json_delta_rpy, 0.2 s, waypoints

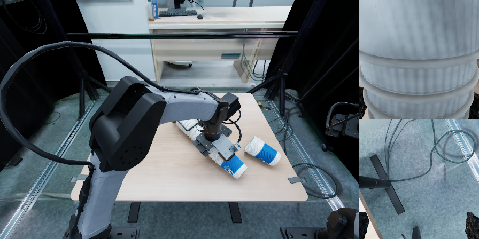R 261 -451 151, 42 -23 -88, -47 -88 0, 93. L 303 -40 43, 16 -17 -97, -60 77 -24, 90. Camera -52 85 547, 70 1 -71, 0 -100 -1

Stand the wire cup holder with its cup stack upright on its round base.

{"right": {"position": {"x": 0.0, "y": 0.0, "z": 0.1}, "rotation": {"roll": 0.0, "pitch": -0.1, "yaw": 0.0}, "grip": 1.00}, "left": {"position": {"x": -1.7, "y": 0.2, "z": -7.7}, "rotation": {"roll": -1.5, "pitch": 1.4, "yaw": 0.0}}}
